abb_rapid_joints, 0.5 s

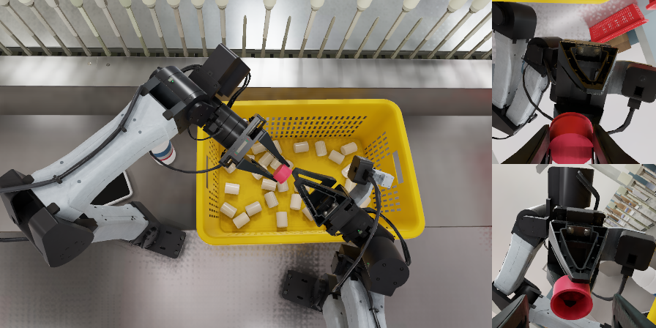R joints 5 43 10 72 -62 95, 169 -68 323, 28 92 29, 56 9 -83, 56. L joints -25 78 75 -63 70 -93, 173 -22 323, -27 -91 -31, 85 -38 37, 30. Camera -1 -7 830, 31 7 -95, 32 -95 3
T_ROB_R: MoveAbsJ [5.5,43.3,9.7,71.8,-62.3,94.7], vmax, fine, tool0;
T_ROB_R: g_MoveTo 56.1;
T_ROB_L: MoveAbsJ [-25.2,77.8,75.5,-62.8,70.5,-93.2], vmax, fine, tool0;
T_ROB_L: g_MoveTo 30.2;

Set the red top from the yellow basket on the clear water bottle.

T_ROB_R: MoveAbsJ [5.6,43.8,9.5,72.7,-63.3,95.4], vmax, fine, tool0;
T_ROB_L: MoveAbsJ [-13.0,77.1,85.1,-86.1,56.5,-76.9], vmax, fine, tool0;
T_ROB_L: g_MoveTo 19.0;
